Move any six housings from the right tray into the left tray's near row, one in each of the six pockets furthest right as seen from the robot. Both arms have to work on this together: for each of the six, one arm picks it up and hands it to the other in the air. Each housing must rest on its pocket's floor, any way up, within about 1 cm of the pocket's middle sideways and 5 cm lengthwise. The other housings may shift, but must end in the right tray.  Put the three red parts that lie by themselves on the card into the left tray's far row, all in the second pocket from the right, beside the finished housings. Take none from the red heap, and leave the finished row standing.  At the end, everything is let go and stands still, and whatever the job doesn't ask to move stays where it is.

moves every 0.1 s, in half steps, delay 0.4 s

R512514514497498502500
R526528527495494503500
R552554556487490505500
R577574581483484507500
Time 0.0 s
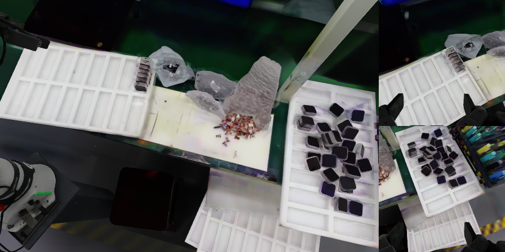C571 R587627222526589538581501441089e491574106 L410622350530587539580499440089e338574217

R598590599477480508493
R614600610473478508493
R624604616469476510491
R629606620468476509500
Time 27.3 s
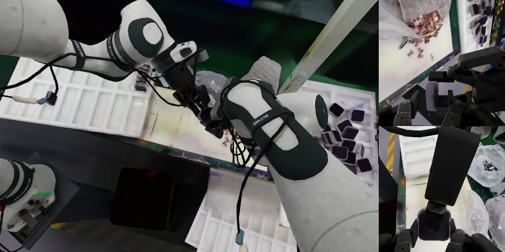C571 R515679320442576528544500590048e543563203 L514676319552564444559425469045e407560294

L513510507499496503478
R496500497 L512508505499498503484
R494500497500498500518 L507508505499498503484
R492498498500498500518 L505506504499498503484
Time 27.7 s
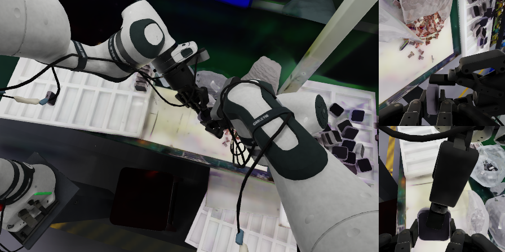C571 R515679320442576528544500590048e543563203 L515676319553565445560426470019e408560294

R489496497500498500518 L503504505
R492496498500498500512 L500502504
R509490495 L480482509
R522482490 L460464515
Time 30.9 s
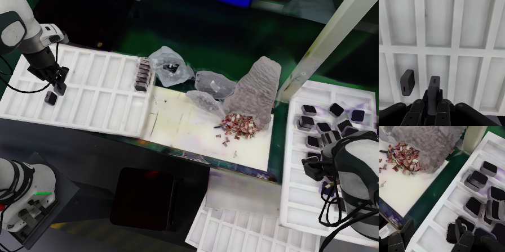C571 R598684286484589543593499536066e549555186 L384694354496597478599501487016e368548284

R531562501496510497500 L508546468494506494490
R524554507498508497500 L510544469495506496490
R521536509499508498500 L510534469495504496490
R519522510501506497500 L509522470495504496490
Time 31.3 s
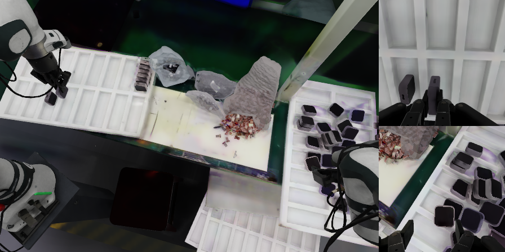C571 R606689282490591541596498528066e552557188 L383700354495597478599503486016e371549289

R518512508501506497500 L507512471495504496490
R517506506501506497500 L505504472494506494490
R515506506 L506502474496506493490
R514508504 L506500474496504493490
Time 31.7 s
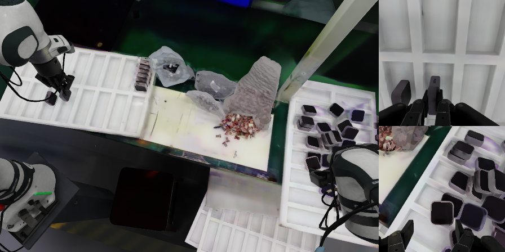C571 R608696281491592539596498527066e555560191 L383705354494597478599503486016e374550293

R511508503 L503500473495504496490
R508508502 L502500478
R505504502 L498496485
L498494492
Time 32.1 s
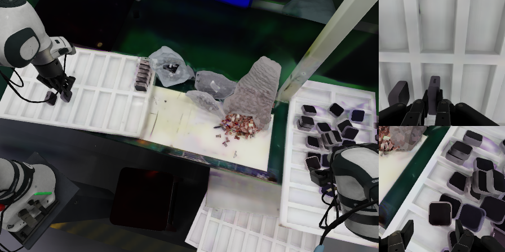C571 R609696282492591540596497526066e555560191 L384706353495597477599502485016e375550294

L498492497
L500494500
L502494499
hold
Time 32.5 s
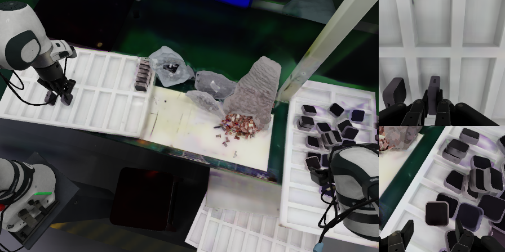C571 R610698282493592540597497524066e556561192 L384707351495597476599501483016e375550294

hold
hold
hold
hold
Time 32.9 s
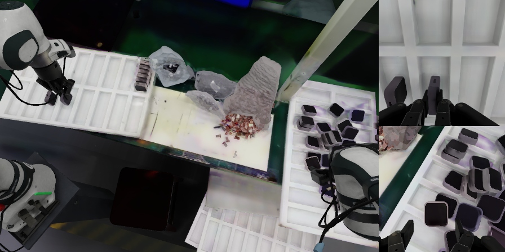C571 R610698282493591540597497524066e556561192 L384706351496597476599500484016e374550293

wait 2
R496516505 L499508503
R495534512498500497500 L499514503
R495546516 L499518503
R497552520 L499520503
R499548519 L499522503
R504540519 L498520505
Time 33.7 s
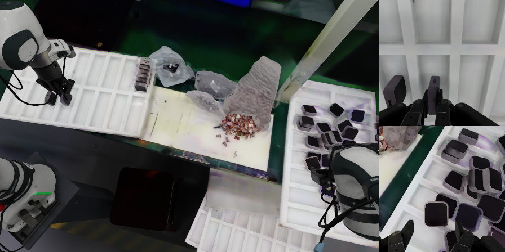C571 R610698283493591540597497524066e557562193 L384706350496597476599500484016e374550293

R506532519 L499518507
R506528519 L500516509
R504528520 L501514511504500500530
R504528519 L500514512504500500530
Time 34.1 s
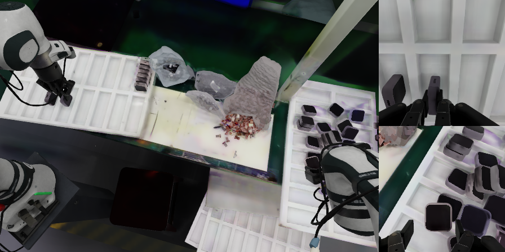C571 R608704284494592539597497524066e559564195 L384707349496597475599500484016e375550293

R503522514 L500512509503502501530
R504516511 L500510504501502502521
R505512509 L501506502500500500511
R505508509
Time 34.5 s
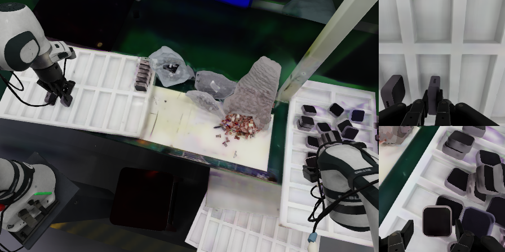C571 R609707285494592539597497523066e561566197 L384708350497597475599500484020e375550294

R504506507
R503506505 L499496503
R502506503 L499496503
R501504502 L499496503
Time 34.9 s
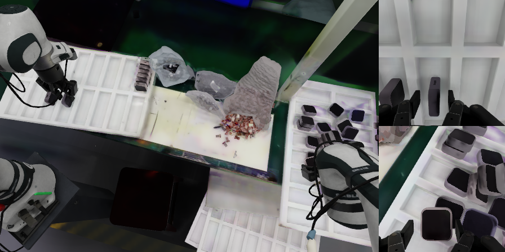C571 R609709286494592539597497523066e562568198 L384709350496597476599500484046e376551295

L499496503
hold
R503500496
R503498496
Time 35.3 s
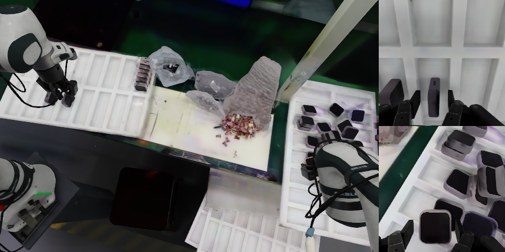C571 R609709287494592539597496524066e562568199 L384709350496597476599500484045e376551295

hold
hold
hold
hold
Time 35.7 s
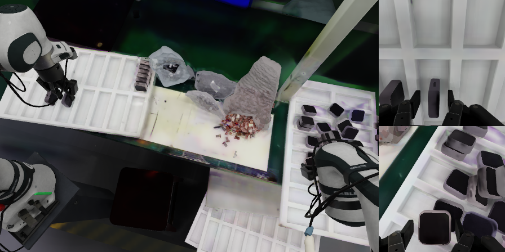C571 R609710287495592539597496524066e562569199 L384709351496597476599500484045e376551295

hold
R497498499500502500460 L502482499
R499498498500502500460 L501464502
R499498498500502500460 L502430508
R499498498499500498460 L501404511
R499498498499500498460 L520390507501502497500
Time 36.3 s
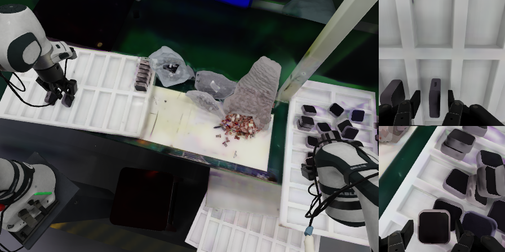C571 R609710287495592539597495524064e562569199 L384709351496597476599500484045e376551295

R499498498500500500460 L539386501501502493500
R500478496500500500460 L576410488498504485500
R499456494 L606434477495506478500
R500428496 L633460467492506473500
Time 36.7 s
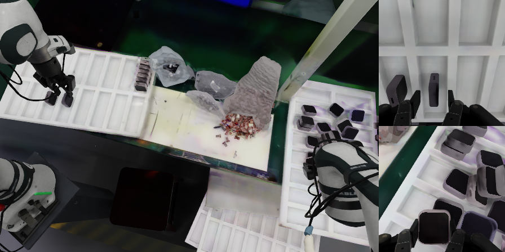C571 R609710287495592539597495524048e562569199 L385701352497597474599498483045e373549290

R496408497 L644476463490510469500
R466386510498494505490 L645482465490510469500
R441374521499488507490 L643484469488510470500
R390400529502476512490 L640484472488510470500
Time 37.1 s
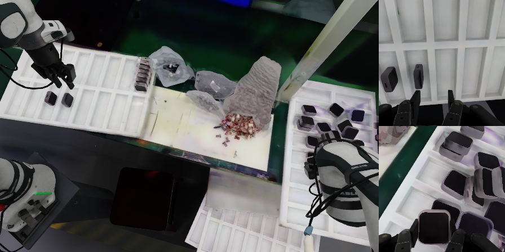C571 R610707288496592540597494524048e561567199 L396687351506596473598489481045e367547280

R352434530506468515490 L639488475489512472500
R326466528507460517490 L640490477489512472500
R315484530509456516490 L640494477489512472500
R316490532510454517490 L640494477487512473500
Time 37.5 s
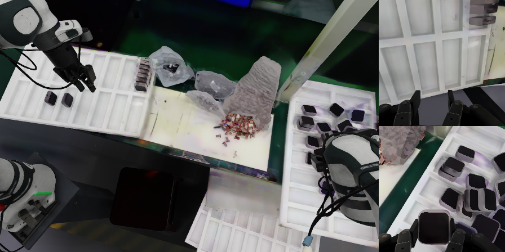C571 R608692293494590542596494527048e555562195 L419683345522592467593470478045e368547280

R320486534511454516490 L640496477487510473500
R323482537514454517490 L640498479487510473500
R324480538514454517490 L640498479487510473500
R325480540514452517490 L640500479489512472500
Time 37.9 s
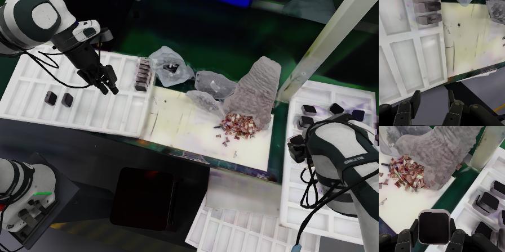C571 R584685301480588544590499543048e549558192 L441679340536585461585453475045e373547283

R326480545514452517490 L640500479489512472500
R327480551517452518490 L642502480489510472500
R328482557517454518490 L642502480488510475500
R333486561516454521490 L636504481488510475500
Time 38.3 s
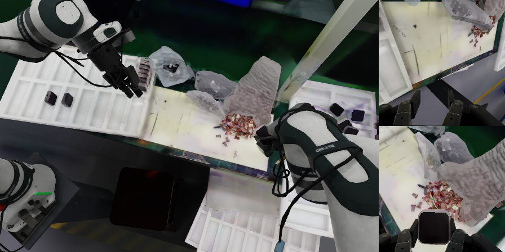C571 R557684307464583543578502562048e546558193 L462675335548575454574437474045e381549287

R335486562516456521490 L630508483489510476500
R366490556513462520490 L603512488492508482500
R395490549511470516490 L581518494493506488500
R439494534507480512490 L546522500495504496500
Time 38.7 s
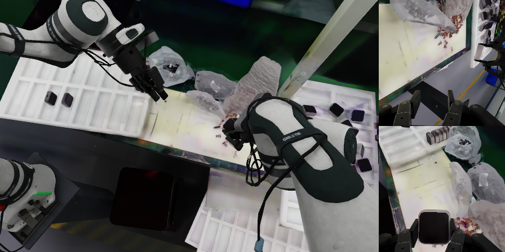C571 R530681313449577538562501579048e543559197 L484671330557563447560424475045e389552292

R471494523505488509490 L523522503
R490496515504492507490 L507522505
R496494509503492505490 L502520503
R497494506501494506490 L499520503
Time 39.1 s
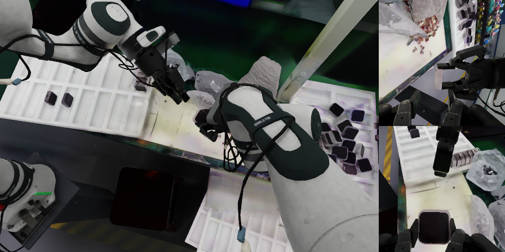C571 R510680319439572533548500588048e543562202 L499669327562553442549416475045e397556296

R496494505501494506490 L497522504
R500496504500496504490 L497520504
L499516503
L499510503
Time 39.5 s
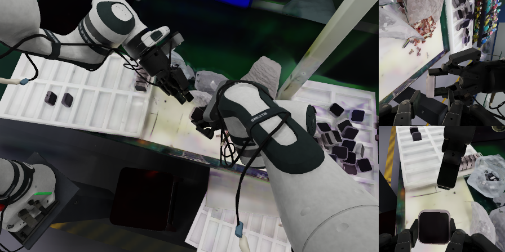C571 R507680321437571533546499589048e544564204 L501669328562552441548416475045e399557297

L501504502
hold
hold
hold
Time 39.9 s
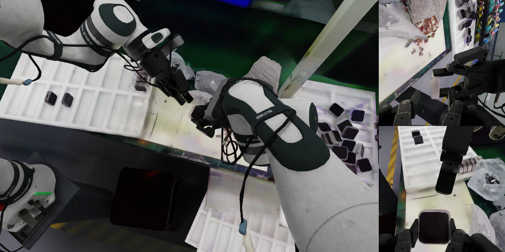C571 R507679322435569532544500590048e545565205 L501671328561553441549416476045e400558298

hold
hold
hold
L511510491
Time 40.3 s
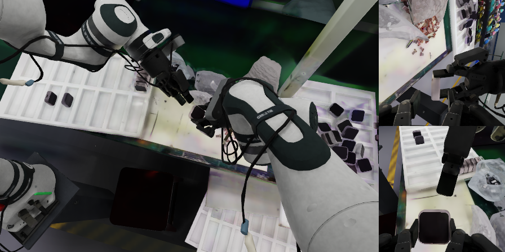C571 R507679322435569531543500590048e546565205 L501672328561553441549416476045e400558298

L527520483
L539530476
L550536470
L547536474
L542532477
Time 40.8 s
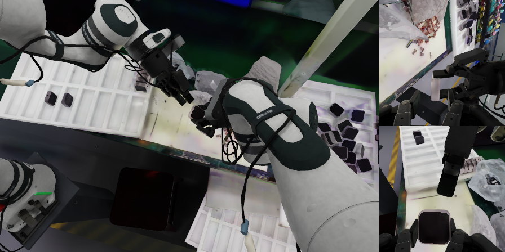C571 R507679322435569531543500590048e546565205 L502672328561553441550417476045e401559298

L528522489
L519514496
L511506503501498497460
L509502504501498497460
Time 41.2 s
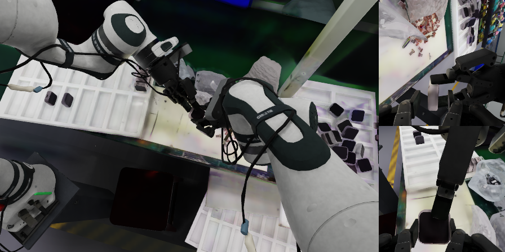C571 R507679322435569531543500590048e546565205 L507676323560554441551417476045e404560298

L508502502501498497460
L507502501501498497468
L504502500501500497478
L504502500501500497483
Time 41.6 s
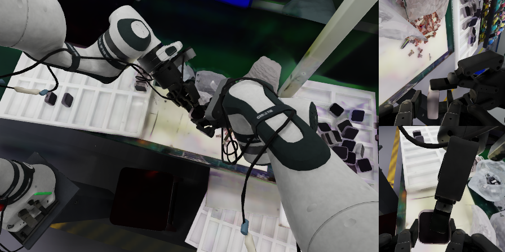C571 R507679322435569531544500590048e546565205 L509678322560554441551417476037e406561299

R496498497500500500518 L502500499501500497483
R496498497500500500518 L502500499501500497483
R495498498500500500518
R495498498500500500512
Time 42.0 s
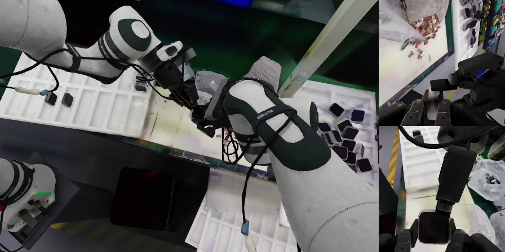C571 R508679322435569531544500590048e546565205 L510678322561554442551417476017e406561299

R508488493 L479486512
R522478486 L459472521
R558474472494504497500 L413468533503498510490
R589472459487506493500 L369464536506498519490
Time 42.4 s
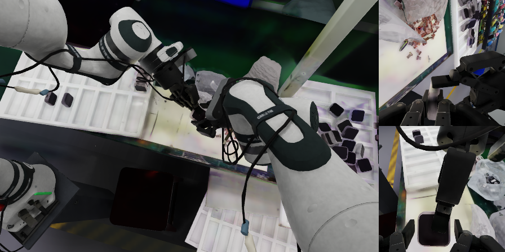C571 R508679322435569531544500590064e546565205 L510678322561554442550417476017e406561299

R620484449477510488500 L329478531508494535490
R635496443471514484500 L309490524509488545490
R639508441467516482500 L301502517512484550490
R636514440467518482500 L303512512514484554490
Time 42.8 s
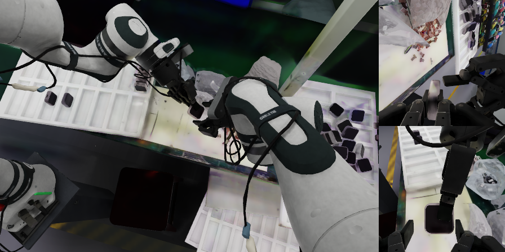C571 R511676321436570532545500589066e545563203 L506678326561555444551418475017e404560299

R634516441467518482500 L303516509517482555490
R634516444467518482500 L304518511517482555490
R636514447465518483500 L306518514516482553490
R637514454465518483500 L306518514516482553490
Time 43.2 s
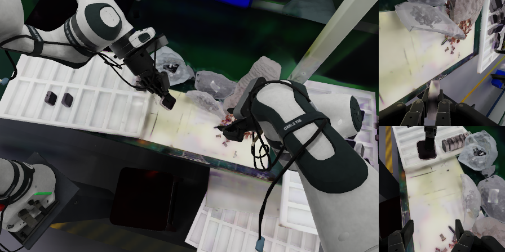C571 R531675314445579526552508585066e545560198 L482679334551570450568432473017e393554295

R637514458465518483500 L310518517516480553490
R637516463465518483500 L310520517518480552490
R636520465465518483500 L313520517518480552490
R636524468465518483500 L315522516518480552490
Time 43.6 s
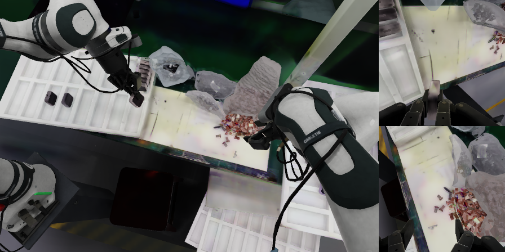C571 R552678305456588517562515577066e546559196 L455684339532586460585455473017e384550289

R637528470465518483500 L323522516516484541490
R637532471465516483500 L331522517512488530490
R640532472465516483500 L368526510507492517490
R641532474465518483500 L401528503505494509490
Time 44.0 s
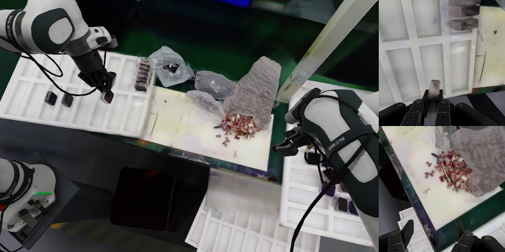C571 R573678297468594506571520567066e549560196 L428688345510595470596482478017e377548285

R643534473465518483500 L440532495503496505490
R643534473463518484500 L466534492
R633542476466516485500 L479538491
R624552479469514485500 L486542492
